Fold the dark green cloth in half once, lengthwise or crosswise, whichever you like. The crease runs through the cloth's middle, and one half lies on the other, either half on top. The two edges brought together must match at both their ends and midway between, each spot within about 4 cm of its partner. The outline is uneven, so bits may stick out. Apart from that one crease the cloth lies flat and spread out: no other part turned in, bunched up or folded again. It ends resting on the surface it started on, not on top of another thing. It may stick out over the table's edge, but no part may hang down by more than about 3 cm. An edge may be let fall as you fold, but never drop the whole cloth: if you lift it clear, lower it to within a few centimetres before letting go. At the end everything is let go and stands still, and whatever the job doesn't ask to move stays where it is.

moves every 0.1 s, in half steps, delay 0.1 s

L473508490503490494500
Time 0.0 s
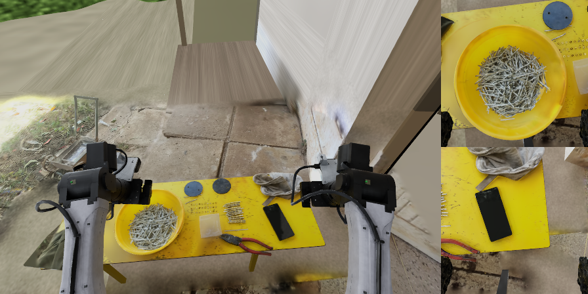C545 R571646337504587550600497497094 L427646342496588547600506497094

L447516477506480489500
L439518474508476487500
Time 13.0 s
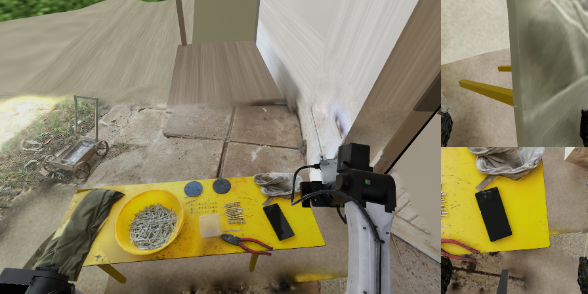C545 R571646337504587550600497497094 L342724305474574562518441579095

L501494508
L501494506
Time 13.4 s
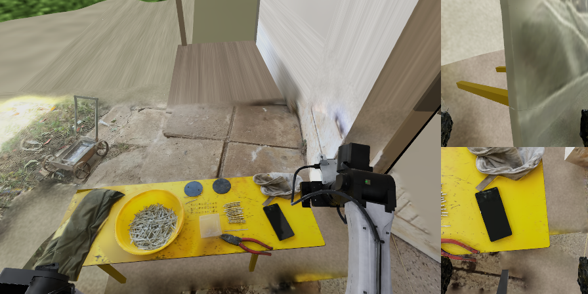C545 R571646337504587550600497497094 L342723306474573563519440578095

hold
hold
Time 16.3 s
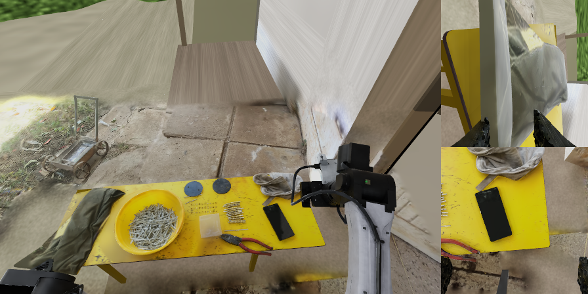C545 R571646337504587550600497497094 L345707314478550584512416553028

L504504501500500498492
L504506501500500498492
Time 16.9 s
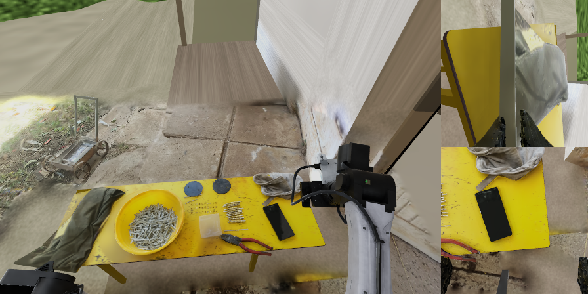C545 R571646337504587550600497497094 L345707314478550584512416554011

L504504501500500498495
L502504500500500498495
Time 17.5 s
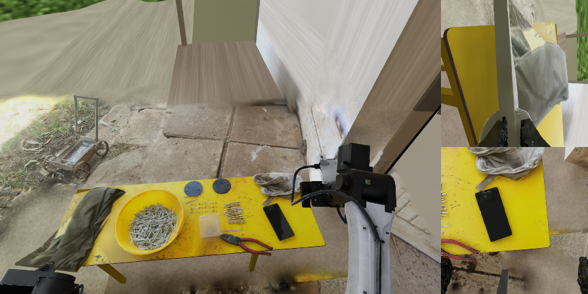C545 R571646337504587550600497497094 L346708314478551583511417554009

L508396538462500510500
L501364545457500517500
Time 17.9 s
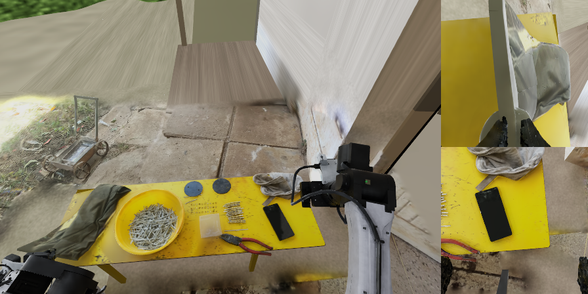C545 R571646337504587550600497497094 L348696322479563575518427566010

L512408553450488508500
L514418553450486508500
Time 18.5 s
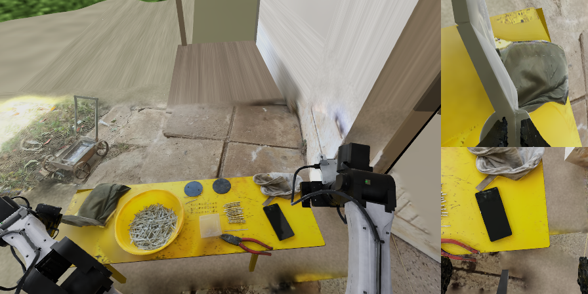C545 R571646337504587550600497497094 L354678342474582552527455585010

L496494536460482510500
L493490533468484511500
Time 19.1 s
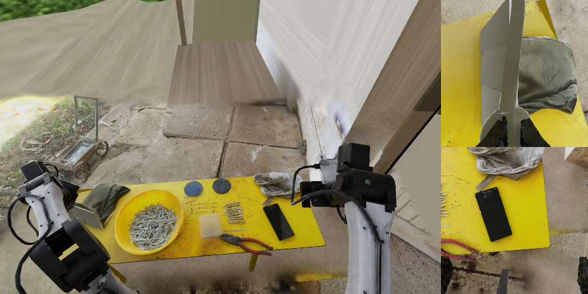C545 R571646337504587550600497497094 L357679357470590532529477593010

L494532523461484514500
L489528518465484515500
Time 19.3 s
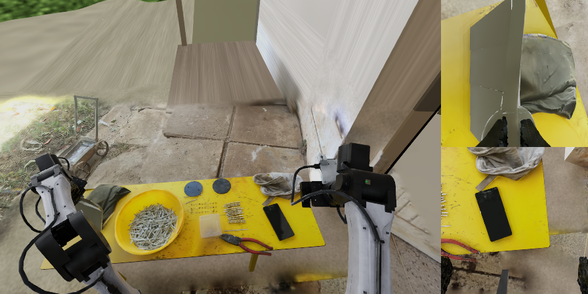C545 R571646337504587550600497497094 L359682361469592525529484594010

L493534521465486517500
L492534523463486518500
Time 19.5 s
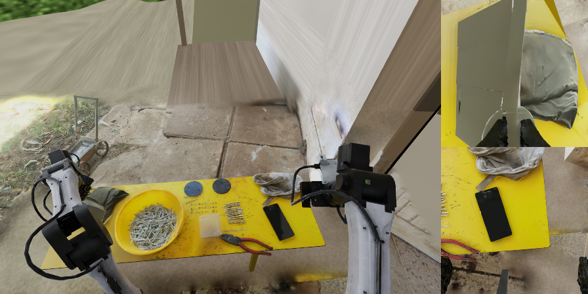C545 R571646337504587550600497497094 L360687365467593516529494595010

L487524520469486519500
L489534518467488519500
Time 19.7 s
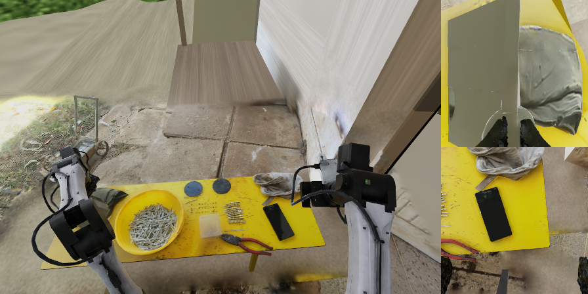C545 R571646337504587550600497497094 L360691368465593509529502596010

L490538515464488521500
L485528508469488519500
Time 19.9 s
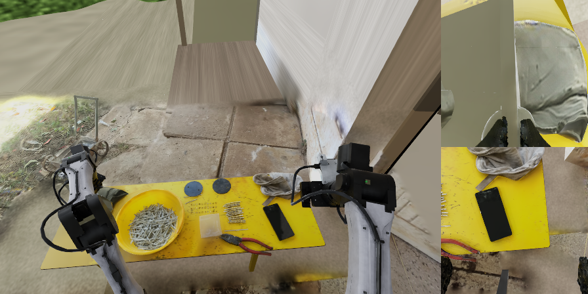C545 R571646337504587550600497497094 L361696372463593502529510595010

L485510495477488517533
L483504479484488512533
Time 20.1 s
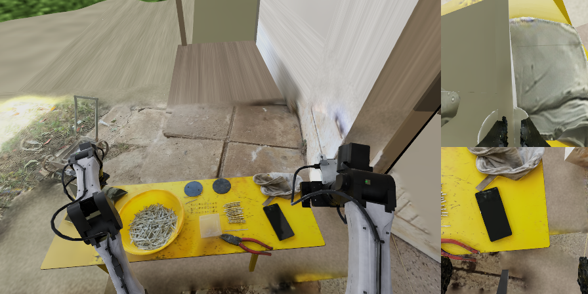C545 R571646337504587550600497497094 L362698375460592496529516594016

L480498472489488508519
L480484476492490509500
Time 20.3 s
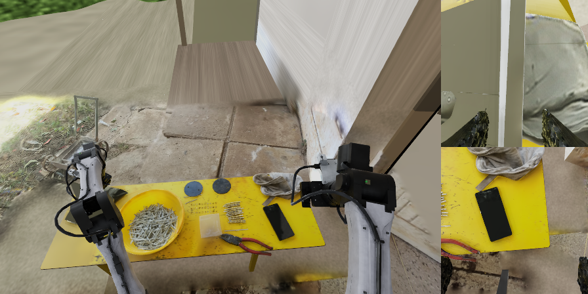C545 R571646337504587550600497497094 L362700374460591493528520594042

L479482480494492509500
L479482482496492510500
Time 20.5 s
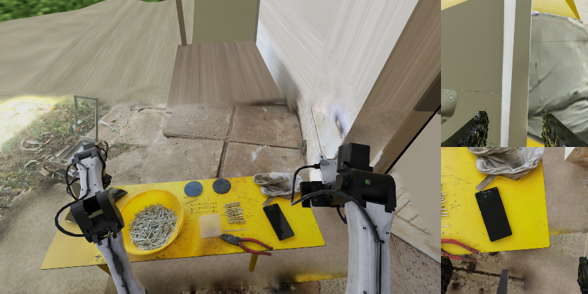C545 R571646337504587550600497497094 L362700374460591492527520594042

L493484505512492504514
L509486530529494499514
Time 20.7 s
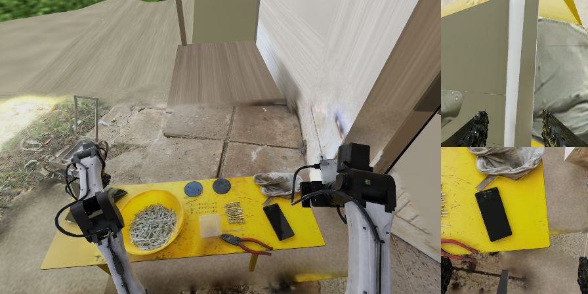C545 R571646337504587550600497497094 L361699373458590491526521594045

L519486560541498495517
L522476589552500490511
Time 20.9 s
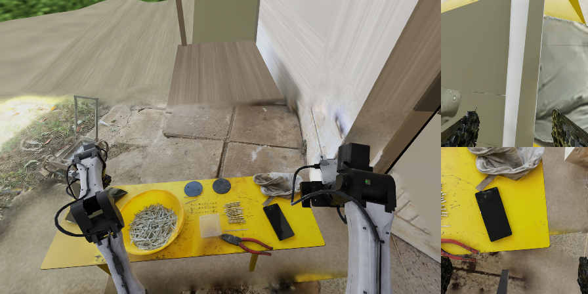C545 R571646337504587550600497497094 L362702373460591491524520595058

L513454593554500495506
L519454604558500493511
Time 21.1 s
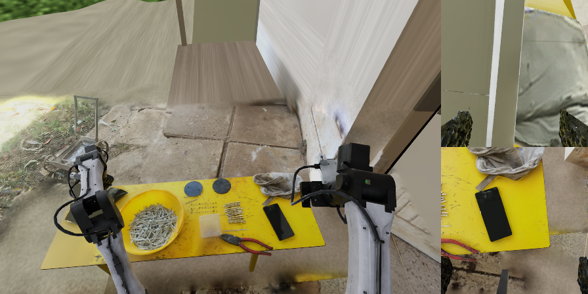C545 R571646337504587550600497497094 L363703377462592497523512597066

L524460615562502494510
L522462599554502495505
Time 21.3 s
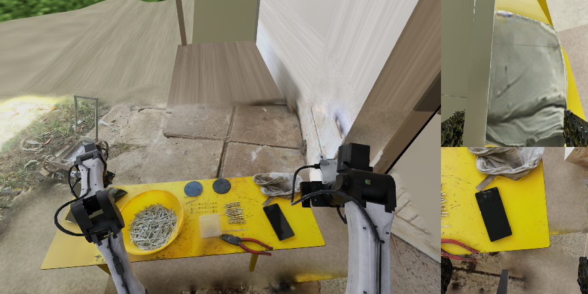C545 R571646337504587550600497497094 L363703383463593506522503598073

L521430572541504497512
L517394545529504497512
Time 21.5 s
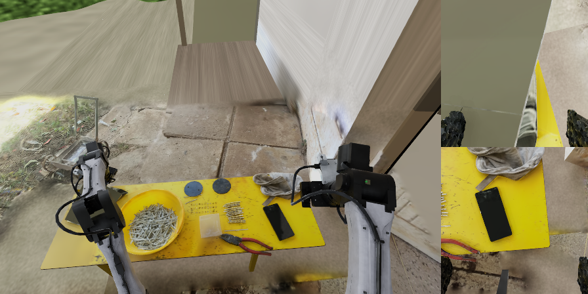C545 R571646337504587550600497497094 L365703389464592514522494597078

L515362505531504497513
L520360463531504495507
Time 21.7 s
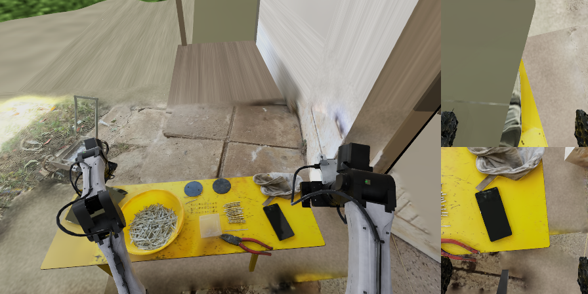C545 R571646337504587550600497497094 L365695392464591520521487597089

L530392414520504491500
L524382405521504495500
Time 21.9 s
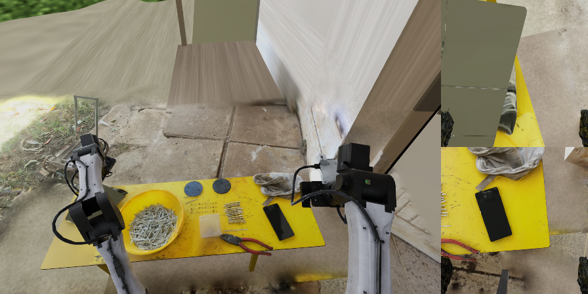C545 R571646337504587550600497497094 L368689387466592522522485596094

L509374406524504502500
L510380404522506504500
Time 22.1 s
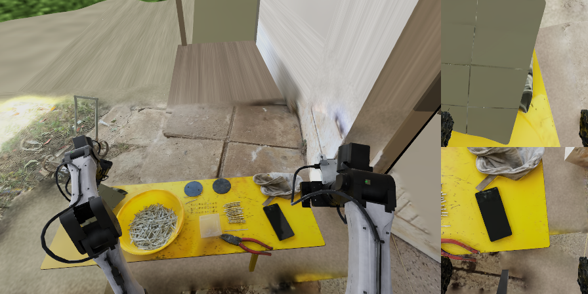C545 R571646337504587550600497497094 L370682378468592522520483597094

L510416441518508503500
L508448475514510502500
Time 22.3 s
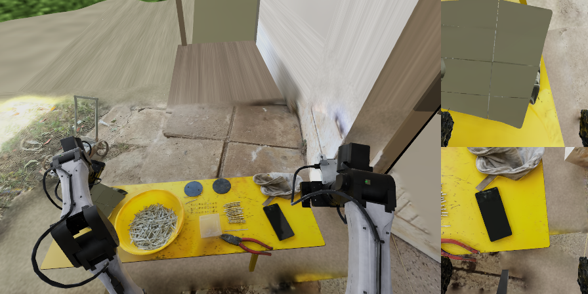C545 R571646337504587550600497497094 L370674370466591525519480596094

L510478500510510500500
L512494504506510499500
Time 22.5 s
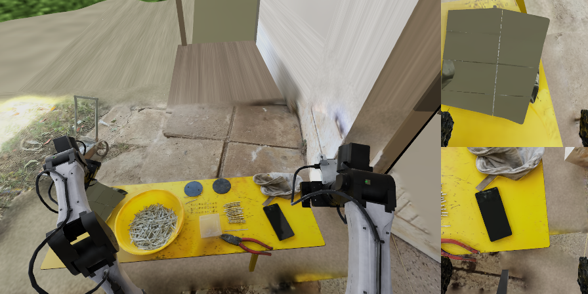C545 R571646337504587550600497497094 L370670368465590527519478596094

L510490504506510499500
L507486505508510499500
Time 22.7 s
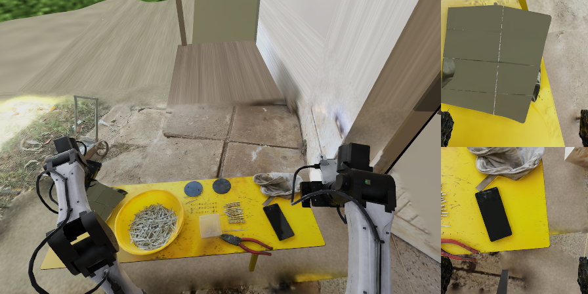C545 R571646337504587550600497497094 L370671368466590527519479596094

L505482507510508502500
L501480504510504504500
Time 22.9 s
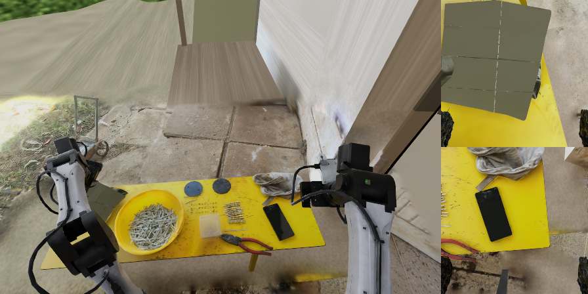C545 R571646337504587550600497497094 L371672368468591527521479595094

L497478504508502503500
L493480505508500503500
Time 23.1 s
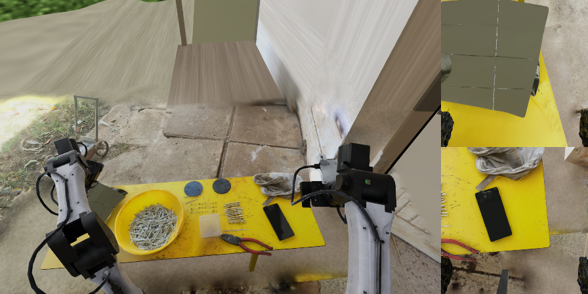C545 R571646337504587550600497497094 L372671368468590529523477595094

L493490503
L495494503
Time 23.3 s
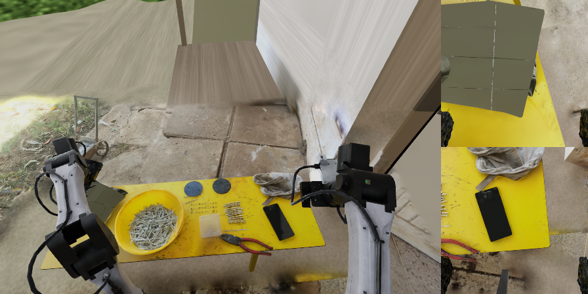C545 R571646337504587550600497497094 L371670368468589531523476594094

L497496504
hold
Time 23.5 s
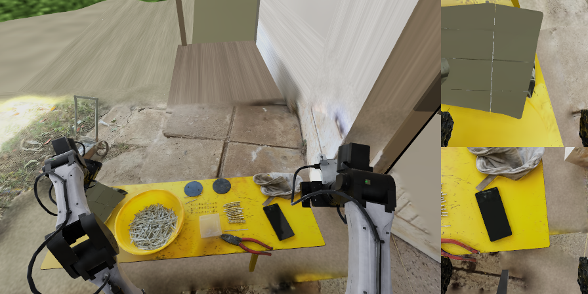C545 R571646337504587550600497497094 L371669368467589531523475594094

hold
hold
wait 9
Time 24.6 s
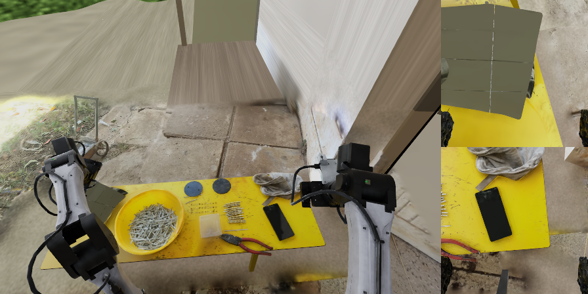C545 R571646337504587550600497497094 L371669368467589532523475594094

hold
hold
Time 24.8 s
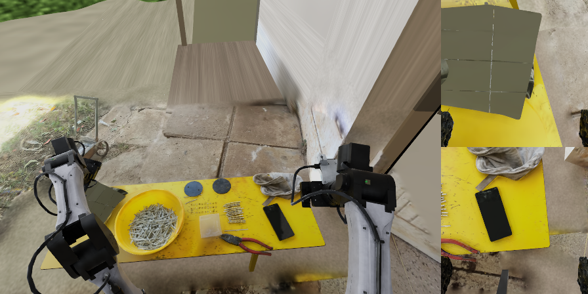C545 R571646337504587550600497497094 L371669368467589532523475594094

done
